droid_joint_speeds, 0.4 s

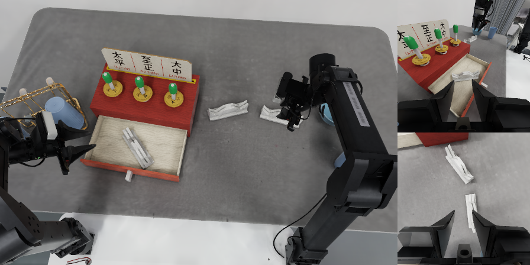R joints 0 108 93 -63 -19 -70, 403 -258 114, 15 32 -94, 94 -34 3, 40. L joints 35 83 55 -72 61 99, 255 286 158, 40 -78 -48, -86 -50 8, 38. Camera -1 -8 876, 38 0 -92, 5 -100 2

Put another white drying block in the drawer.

[-0.20, 0.28, 0.39, -0.25, 0.00, -0.35, 0.54, 0.00, 0.00, 0.00, 0.00, 0.00, 0.00, 0.57]
